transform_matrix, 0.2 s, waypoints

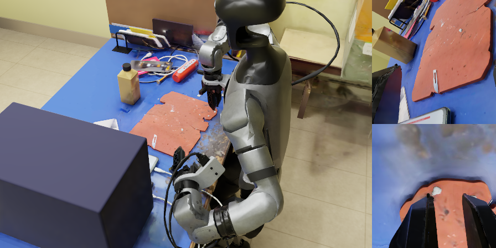R 123 -112 39, -14 3 -99, 24 97 0, 16. L 112 159 85, 36 -92 -14, -58 -11 -81, 56. Camera -111 747 783, 26 -68 -68, -93 -36 0
right matrix: -0.962 0.236 -0.139 0.123 0.234 0.972 0.032 -0.112 0.142 -0.001 -0.990 0.039; gripper: 0.016
left matrix: -0.728 -0.583 0.361 0.112 -0.370 -0.108 -0.923 0.159 0.577 -0.805 -0.137 0.085; gripper: 0.056

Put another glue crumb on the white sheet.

right matrix: -0.956 0.255 -0.142 0.123 0.252 0.967 0.036 -0.114 0.147 -0.001 -0.989 0.035; gripper: 0.017
left matrix: -0.729 -0.583 0.360 0.112 -0.369 -0.109 -0.923 0.159 0.577 -0.805 -0.136 0.085; gripper: 0.055
